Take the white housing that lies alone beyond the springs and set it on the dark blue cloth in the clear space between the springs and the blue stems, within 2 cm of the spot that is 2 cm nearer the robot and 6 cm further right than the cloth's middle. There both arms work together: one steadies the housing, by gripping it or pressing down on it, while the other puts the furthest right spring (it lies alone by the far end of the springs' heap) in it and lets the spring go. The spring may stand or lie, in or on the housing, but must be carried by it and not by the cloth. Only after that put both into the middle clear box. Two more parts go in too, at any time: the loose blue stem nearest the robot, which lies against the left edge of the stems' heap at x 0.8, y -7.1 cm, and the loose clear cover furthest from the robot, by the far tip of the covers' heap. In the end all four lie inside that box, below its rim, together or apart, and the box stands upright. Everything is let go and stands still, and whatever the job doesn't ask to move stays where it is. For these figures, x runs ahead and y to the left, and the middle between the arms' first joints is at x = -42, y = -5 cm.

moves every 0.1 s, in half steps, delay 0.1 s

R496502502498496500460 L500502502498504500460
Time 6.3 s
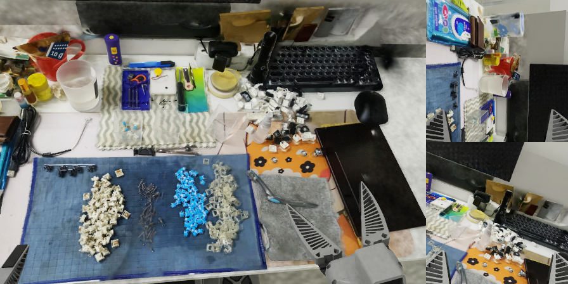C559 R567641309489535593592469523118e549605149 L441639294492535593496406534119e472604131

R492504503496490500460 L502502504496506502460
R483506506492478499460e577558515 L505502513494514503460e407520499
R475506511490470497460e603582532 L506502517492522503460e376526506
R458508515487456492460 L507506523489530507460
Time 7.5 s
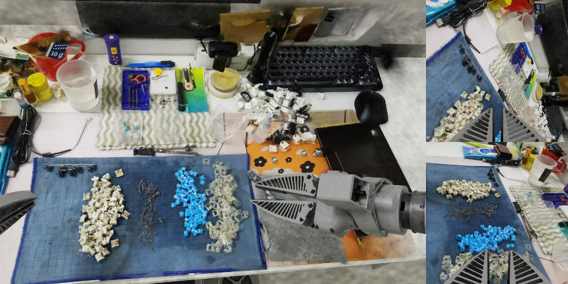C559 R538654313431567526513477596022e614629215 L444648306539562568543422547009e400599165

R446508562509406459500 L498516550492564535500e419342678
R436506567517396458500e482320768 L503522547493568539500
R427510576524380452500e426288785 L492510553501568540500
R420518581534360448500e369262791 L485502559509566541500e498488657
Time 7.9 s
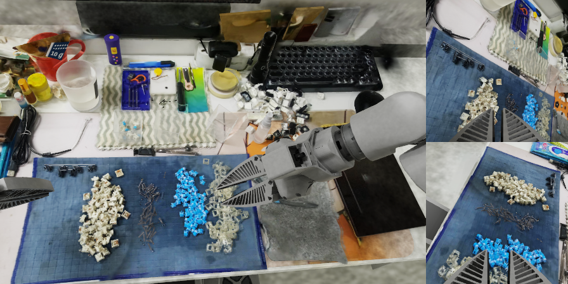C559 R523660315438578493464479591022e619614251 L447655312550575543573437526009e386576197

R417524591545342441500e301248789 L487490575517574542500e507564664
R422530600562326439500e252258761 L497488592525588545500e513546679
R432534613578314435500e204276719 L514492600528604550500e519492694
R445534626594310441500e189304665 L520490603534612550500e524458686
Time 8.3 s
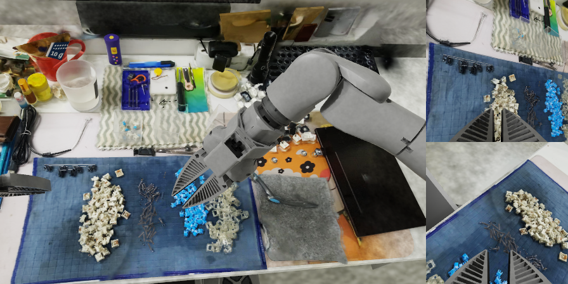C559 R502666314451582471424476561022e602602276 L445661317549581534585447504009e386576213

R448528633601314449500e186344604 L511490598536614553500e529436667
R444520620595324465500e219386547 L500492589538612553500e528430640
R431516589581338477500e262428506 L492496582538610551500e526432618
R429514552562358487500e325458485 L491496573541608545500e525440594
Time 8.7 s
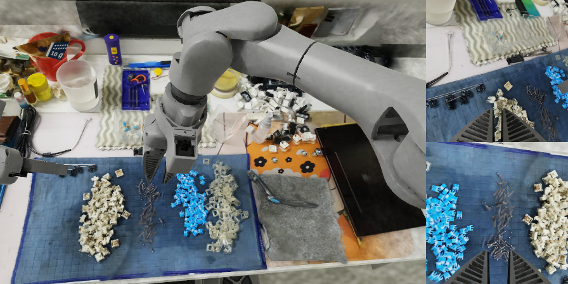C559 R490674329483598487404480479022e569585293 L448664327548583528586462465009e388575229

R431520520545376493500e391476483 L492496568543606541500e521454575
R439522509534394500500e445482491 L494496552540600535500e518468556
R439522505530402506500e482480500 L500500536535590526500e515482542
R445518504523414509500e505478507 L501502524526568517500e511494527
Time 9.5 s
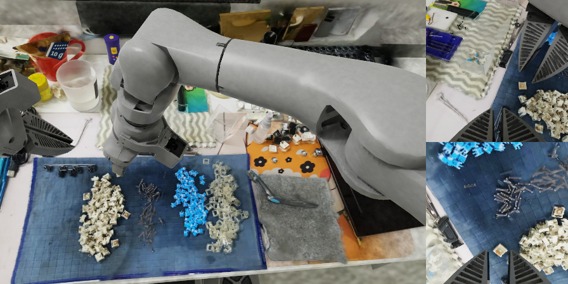C559 R473680336478597508465499406022e554578293 L448666340548585522543499410009e391570241

R496496504e502486502
R498496502e502488502
R495494505
R496496504
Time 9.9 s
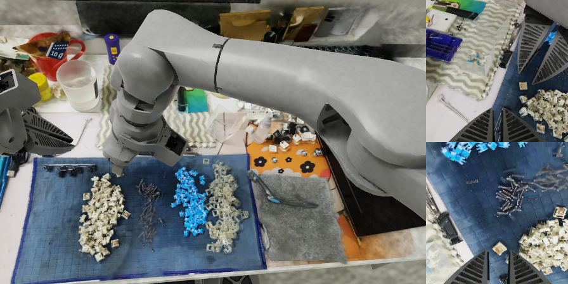C559 R472680336478597508467500406022e554576293 L448667341548585522542500409009e391570242

R496498502
hold
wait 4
R500500500500490500500
R500500502500482500500
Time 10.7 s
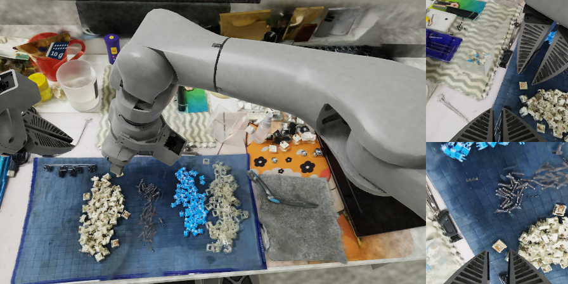C559 R472680337477597507468500405022e554576293 L448667341548585522542500409009e391570242

R500498504500468500500
R498496502500456502500
R498496504502446502500
R497496506502440502500
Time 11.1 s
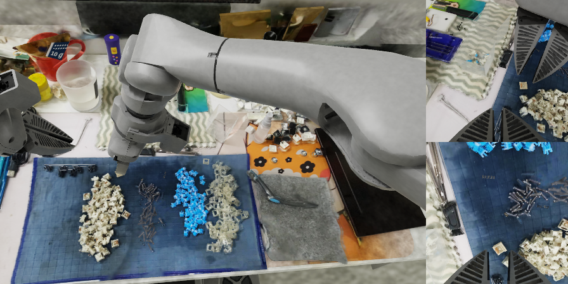C559 R473681337476597501493500400022e554573294 L448667341548585522542500409009e391570242

R494504503500440500500
R493510505500444500500
R494520501500454502500
R496530496498464502500
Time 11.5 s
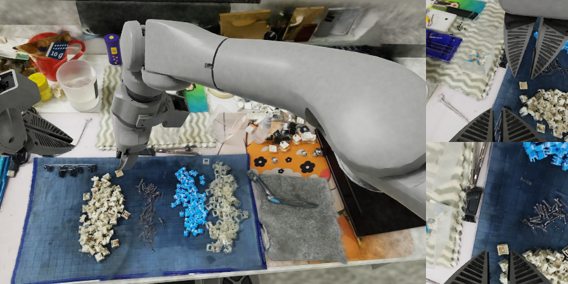C559 R472681339477597493533501406022e552574293 L448667341548585522542500409009e391570242

R499534494498480500500
R497534492498492500500
R501532492
R503530494
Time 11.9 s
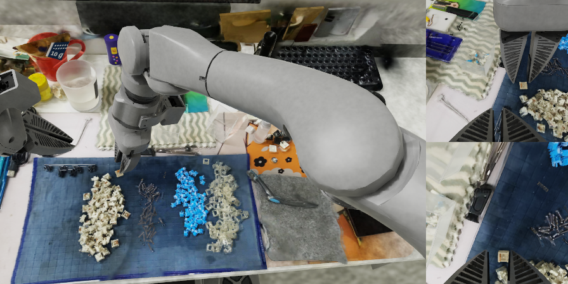C559 R472686339478597490545501410022e549580291 L448667341548585522542500409009e391570242

R503524494
R503516492
R503510494e500496500
R502508496
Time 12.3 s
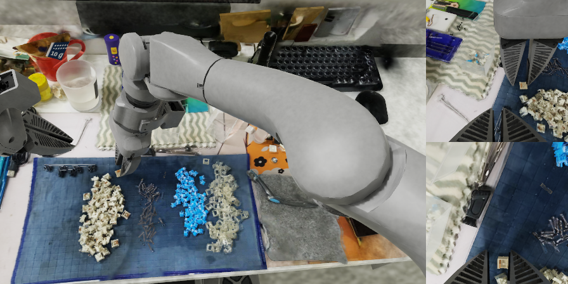C559 R472689339478597489545500411022e548582290 L448667341548585522542500409009e391570242

hold
hold
hold
hold
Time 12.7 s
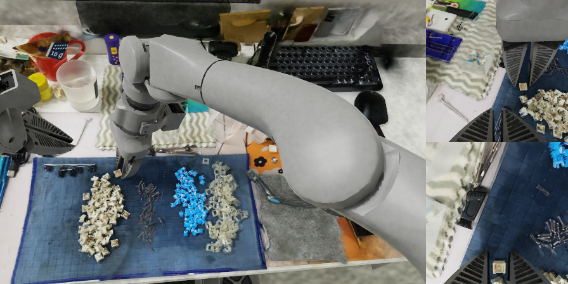C559 R472690338478597489545500411022e547582290 L448667341548585522542500409009e391570242

hold
hold
R500500498
R498500496
R498500496
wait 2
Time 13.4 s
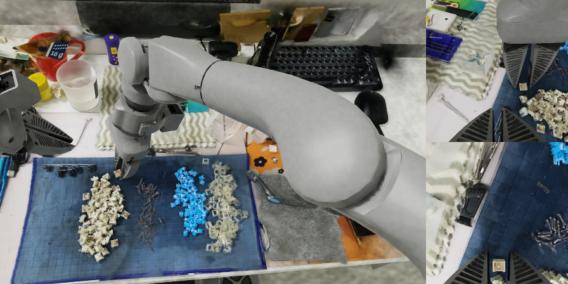C559 R472690338478597489545500411022e547582290 L448667341548585522542500409009e391570242

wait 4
R500500500500500500495
R500500500500500500495
R500500500500500500494
R500500500500500500494
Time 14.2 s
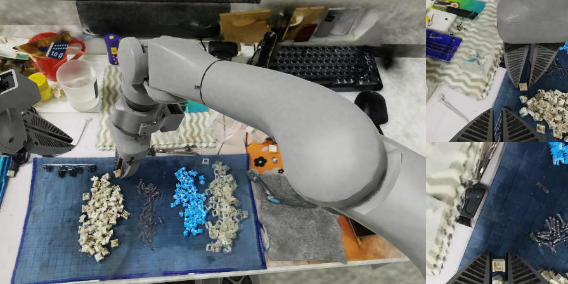C559 R472690338478597489545500411016e548582290 L448667341548585522542500409009e391570242

R500500500500500500494
R500500500500500500495
R500500500500500500495
R500500500500500500495
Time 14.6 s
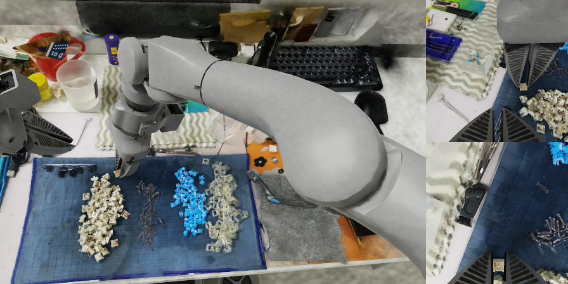C559 R472690338478597489545500411013e548581290 L448667341548585522542500409009e391570242

R500494498500500500507
R500488498
R509478493500510500500
R518472486502520500500
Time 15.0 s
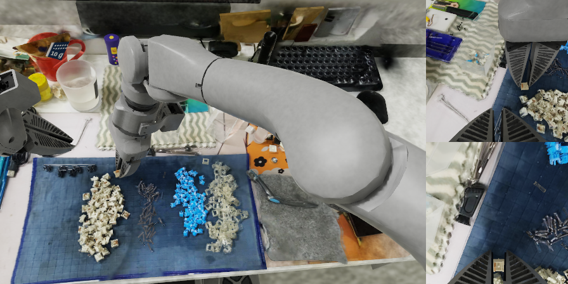C559 R472689337478597489544500410013e550579291 L448667341548585522542500409009e392570242

R536470472500536500500 L508500501498510502500
R548474465500546500500 L516500500498520504500
R562484455500556498500 L536494504499540508500
R569492448500564498500 L548494506498556514500
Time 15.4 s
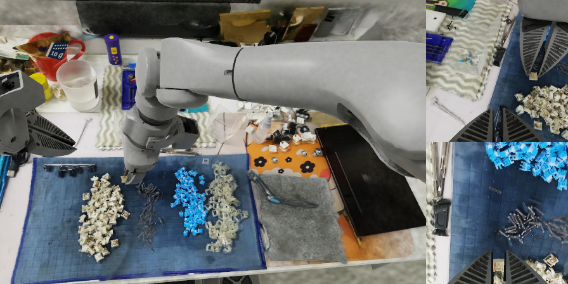C559 R478685331475597496518500402013e562568295 L449668340547587515532499405009e394570247

R571498446500564498500 L567488510500574518500
R553500464498540498500 L553484512503550510500e558466573
R545506461498538500500 L556478519505556511500
R530502471500532500500 L533482514505538509500
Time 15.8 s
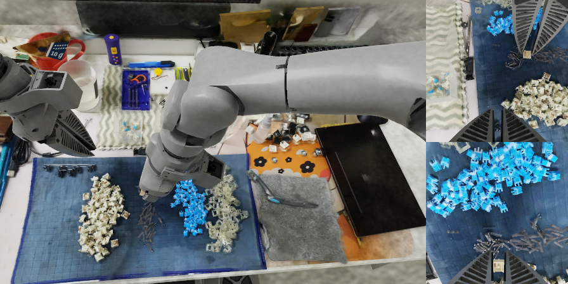C559 R489683322476597506480501402013e577567295 L458670338540591494492497400009e407567263

R545506457498540500500 L559466529513560512500
R550502452498556500500 L575486513512586520500e663438586
R548508449500556502500 L599490518520608522500
R541514461500548502500 L610490527526612517500
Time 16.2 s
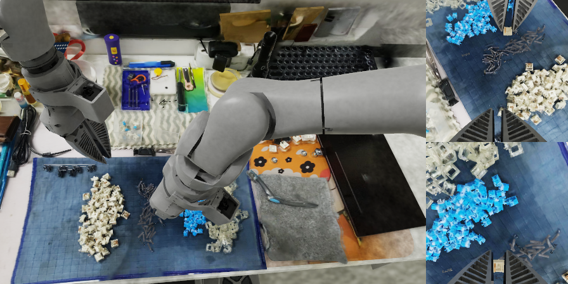C559 R498683314480597513449501414013e587570293 L468671338523596483446498416009e429558277

R528520469500534502500 L602524502522608515500
R516522480500522502500e524532487 L594542491521604513500e621508512
R506520487498510502500e511528491 L586544490519592506500e592498503
R499516492 L579536495520582502500
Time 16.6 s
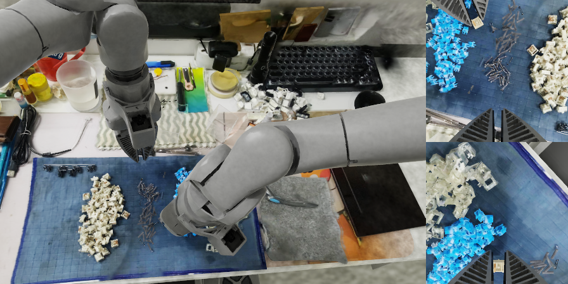C559 R504687309483597517433501426013e594574291 L485676340502600491404500474009e455558282

R494508499 L563534495516564500500
R494502501 L552532490510550497500
R494500501 L529524493506528499500
R494500501 L519516492502512498500
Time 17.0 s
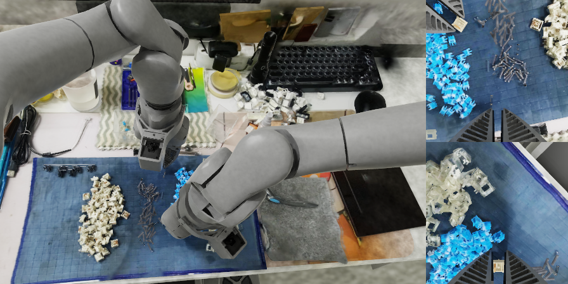C559 R504688308483597516432500427013e595576290 L494683340499600501401499515009e462557282

R492500501 L510508497
R492500501 L506502499
R494500499 L506502499
L506502501
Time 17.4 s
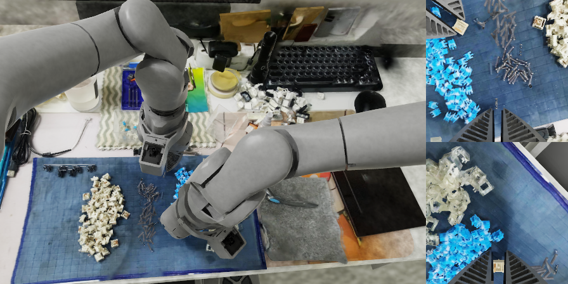C559 R504688308483597516432500427013e594576290 L496684340499600502402499519009e462557282

L504500502
L504500500
hold
hold
hold
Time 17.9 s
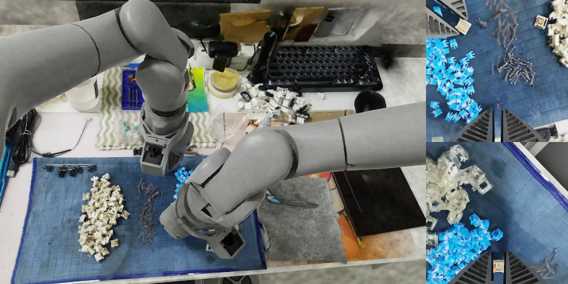C559 R503688308482597516432500427013e594576290 L496684340500600502402499518009e462557282

hold
R500502502 L500504502
R498502504 L500508502
R498504504 L500516504
R498506504 L500522502
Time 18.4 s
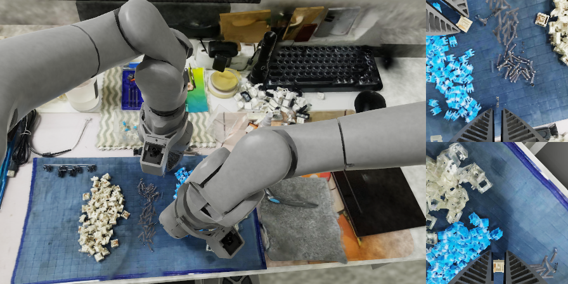C559 R503689309482597516432500427013e594576291 L496685341500600503402500518009e462558282

R500508502 L500524498
R502508500 L500526496
R502506500 L498518496
R502506500 L496512496
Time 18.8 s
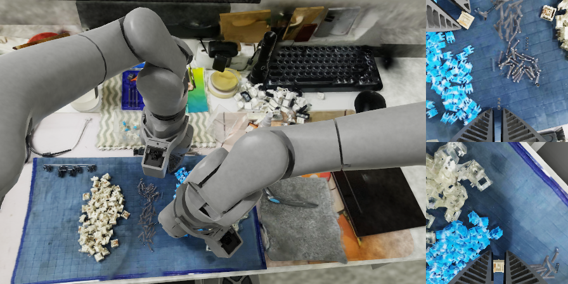C559 R502690309482597516432500427013e594577291 L497689341501600503402500518009e464561282

R502504500 L496506498
R502504498 L496504498
hold
hold
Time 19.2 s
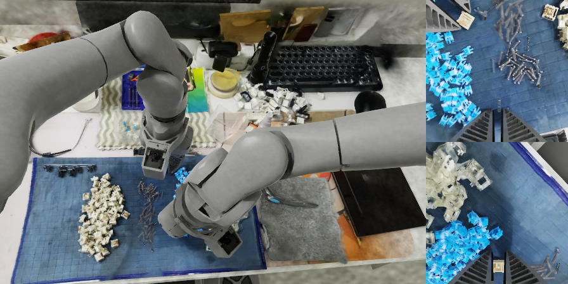C559 R502690309482597516432500427013e594577291 L497690341501600502402500518009e465562282

hold
hold
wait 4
L500500500500500500495
L500500500500498500495
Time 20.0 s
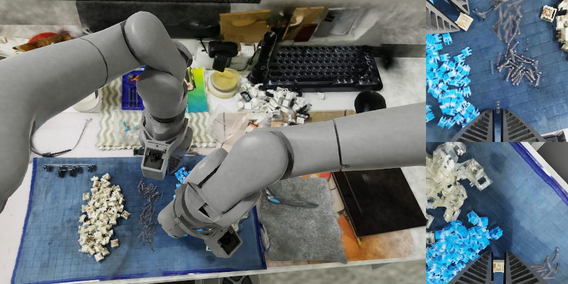C559 R502690309482597516432500427013e594577291 L496691341500600502402500518007e465562282

L500500500500498500495
hold
hold
hold
L502492500500500500509
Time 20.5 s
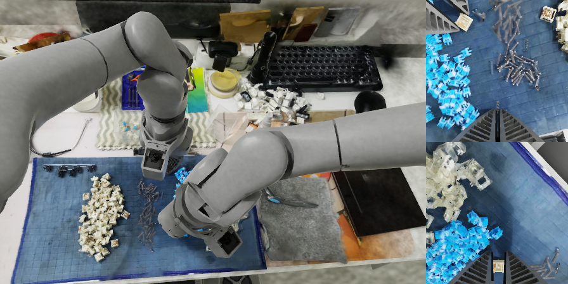C559 R502690309482597516432500427013e593577291 L496691341500600502402500518002e465561282

L500482500
L499470490494486501500
L498462480488472501500
L498472470482456500500
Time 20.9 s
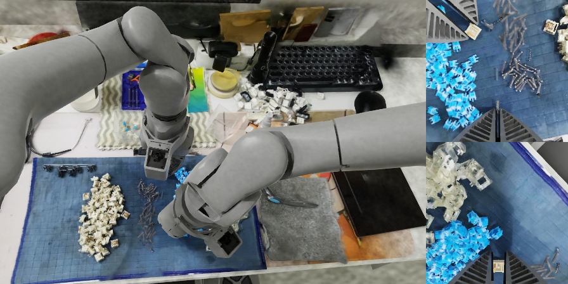C559 R502690309482597516432500427013e593577291 L497687337500600498401500512002e464561282

L499484460478442499500
L494496449474432497500
L493500439470428494500
L491502441473428491500
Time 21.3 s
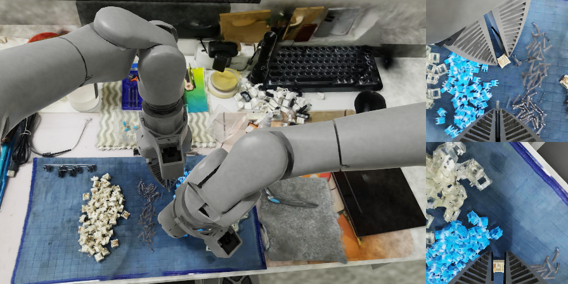C559 R502690309482597516432500427013e593577291 L498684327506598482404501471002e457561282

L491504443475430487500e414474492
L489504454481442488500e425474487
L491500471487452488500
L496502483493472493500
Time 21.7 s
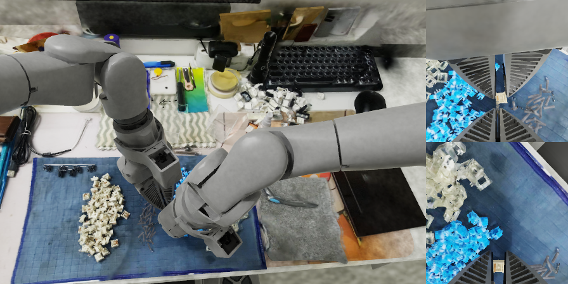C559 R502690309482597516432500427013e593577291 L498686315525593472426500432002e443558281

L491506493496486498500
hold
hold
hold
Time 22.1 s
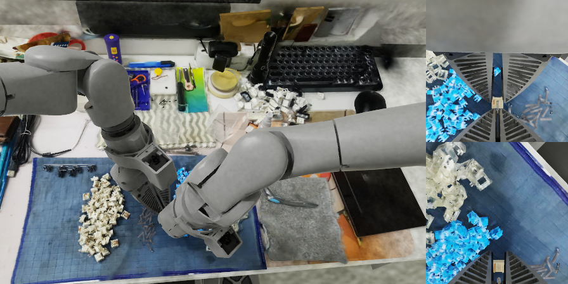C559 R502690309482597516432500427013e593577291 L497687314530591473433500426002e437557280

hold
L502500500
hold
L502504498
L502506498
L502508498
L502510496
L502508498
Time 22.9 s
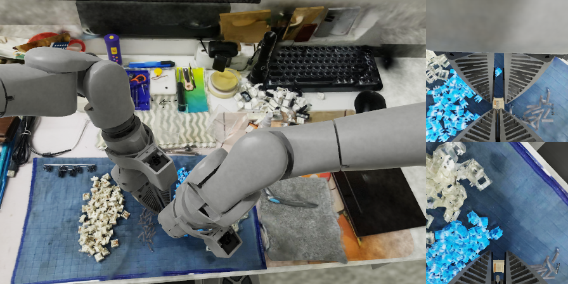C559 R502690309482597516432500427013e593577291 L498687314530591473434500425002e437557280

L500506498e514496504
L500504500e514496504
L504496504
L504496504
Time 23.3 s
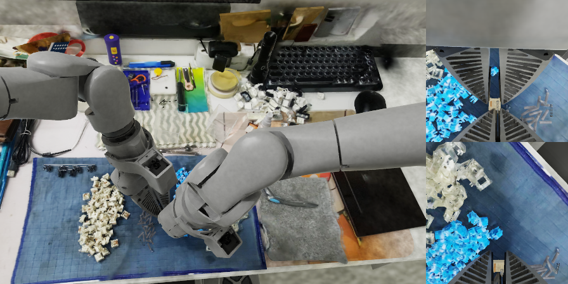C559 R502690309482597516432500427013e593577291 L497689313530591472434499425002e438557280

L504496504
hold
hold
hold
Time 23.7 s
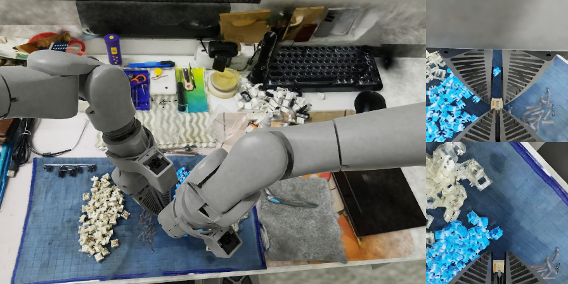C559 R502690309482597516432500427013e593577291 L498689313530591473434500425002e439557280

hold
hold
L500500500500500500514
L500500500500500500507
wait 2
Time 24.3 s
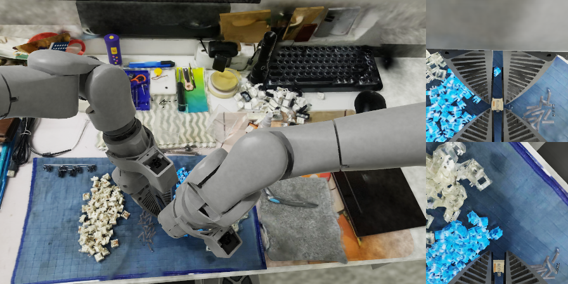C559 R502690309482597516432500427013e593577291 L498689313530591473434500425009e439557280

hold
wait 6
L498492502
L493484505
L479468510
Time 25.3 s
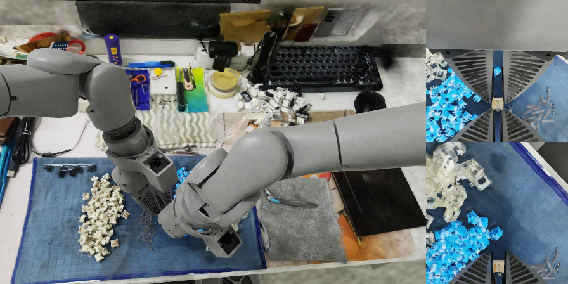C559 R502690309482597516432500427013e593577291 L497688314530591473433500425007e438556280

L466456514500496500500
R500492500 L449450520500492498500
R500484500 L437450519500490498500
R500468504 L425458517500488500500
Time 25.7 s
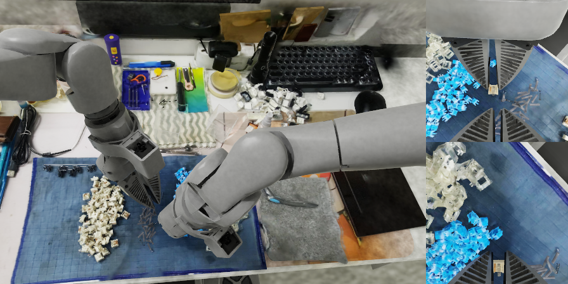C559 R502690309482597516432500427013e594577291 L490680317531591474436500424007e434552278

R499452508 L421464517498486500500
R494440532504510500500 L418466516498486498500
R490438549504520500500 L413466520500484498500e466480480
R485440577504530502500 L415466518500484498500e472480481
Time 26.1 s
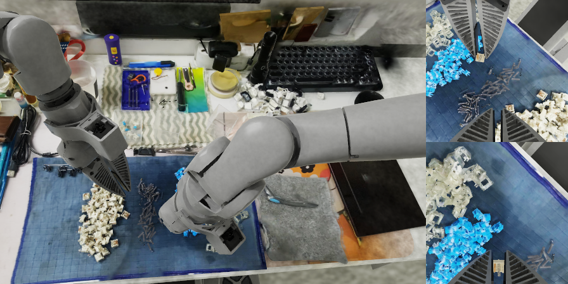C559 R503683310484597516429500430013e593573291 L475673319534591475442499418007e425549274

R481444592506536503500 L423462523502486498500
R481458609506544503500e469502510 L431468520500488500500
R478470616506550503500e458512511 L436476515500490500500
R480490614504552502500 L457484509500492500500
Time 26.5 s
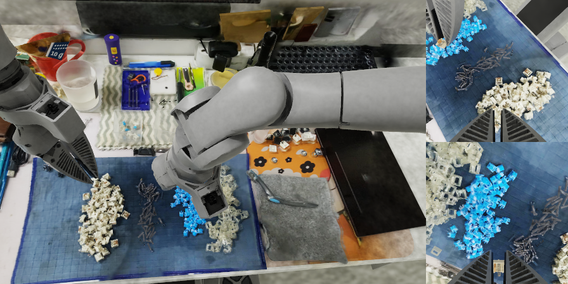C559 R501674329488597522412500452013e588571293 L460666323536591479449500414007e421546271

R478496614504552502500 L471490505500494498500
R477496610504550502500 L486494502
R478494604504548502500 L492498501e513492506
R478496588504542500500 Le519490508
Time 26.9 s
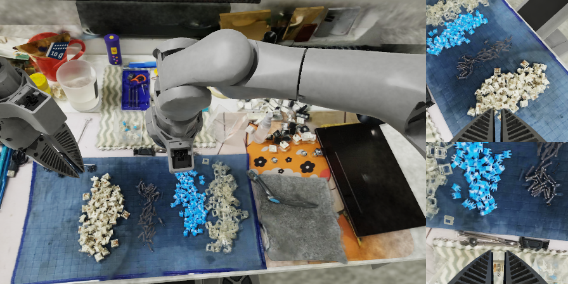C559 R498674352497596528401500486013e576575295 L455665324537591480452500412007e419546270

R479496578502536500500e414508498 L502496504
R482496552500526502500e432500496 L505496505
R485490541504516502500
R486488520502506502500 L496502498
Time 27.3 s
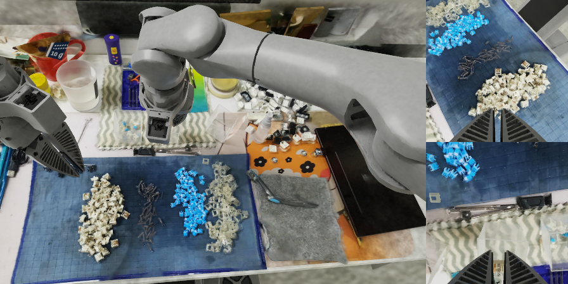C559 R496674365503596528400501509013e562577294 L455664325538591480452501412007e421545271

R491494507 L496504498e509496505
R492496499 L498502498e509496505
R492498497 L505494505
R494496497 L504496504
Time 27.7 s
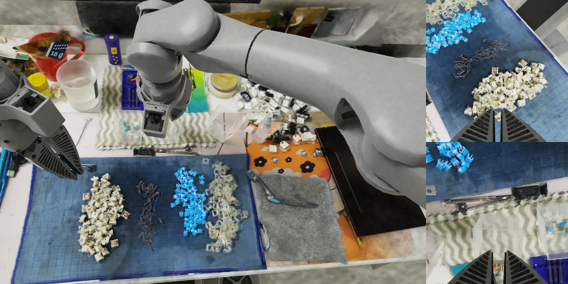C559 R496673368504596529401500511013e559577294 L455665324537591480452500412007e422545272

R494496497
R496498498
R496498500
R496496500
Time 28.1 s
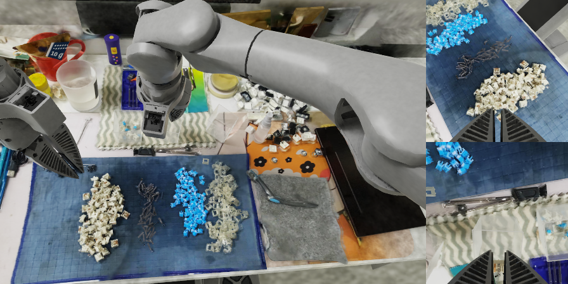C559 R495674367504596529401500511013e559577294 L455664324537591480452500412007e422544272

R498496502
R500498502
hold
R500504500500502500500
R502510500
R504520500502504500500
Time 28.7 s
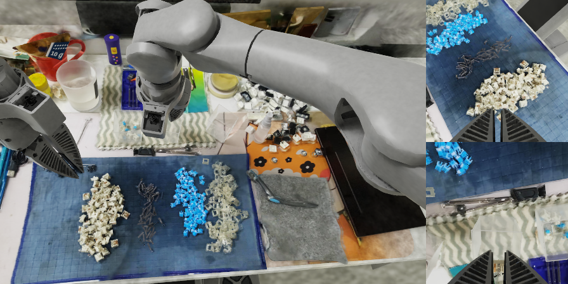C559 R495674367503596529401500511013e559577294 L455664324537591480452500412007e422544272

R506530501500506500500
R508534499e494504497
R508536499e492502497
R502520504
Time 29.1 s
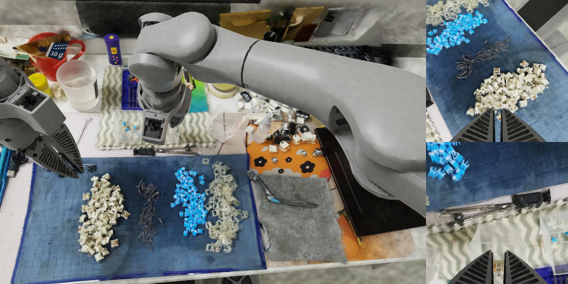C559 R496680366504596528401500514013e559579294 L455664324537591480452500412007e422544272

R501512506
R504508504
R504506500
R504504500
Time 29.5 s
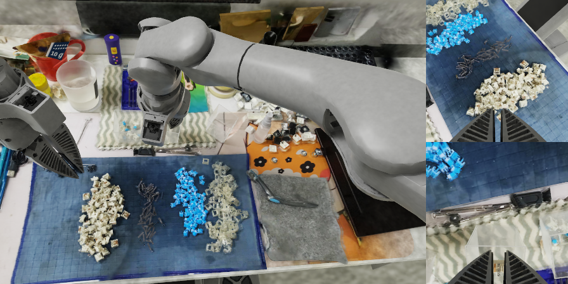C559 R495681367503596528401499514013e558580293 L455664324537591480452500412007e422544272

R504504500
R504504500
R504506500
R504504500
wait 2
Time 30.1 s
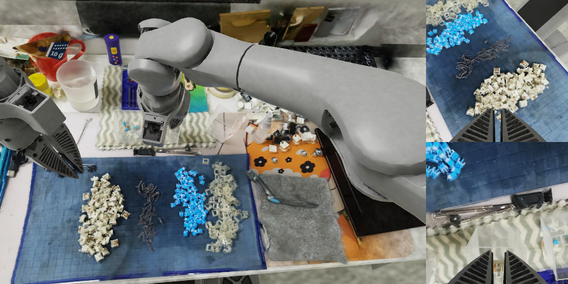C559 R495681367504596528401500514013e558580293 L455664324537591480452500412007e422544272

hold
R502500500502500498514
R502500500500500498507
hold
hold
